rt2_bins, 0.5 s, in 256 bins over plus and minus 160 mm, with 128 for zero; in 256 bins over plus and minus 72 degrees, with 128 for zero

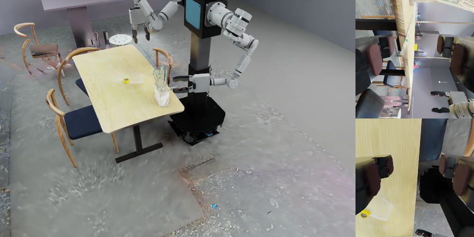R 353 -433 169, -1 0 -100, -100 -2 1, 101. L 307 137 25, 93 -36 -3, 3 -1 100, 102. Camera 1020 1642 1186, -33 -66 -67, -90 44 0

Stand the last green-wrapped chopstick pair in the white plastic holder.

0 128 128 128 128 128 128 0 135 125 111 128 129 128 175
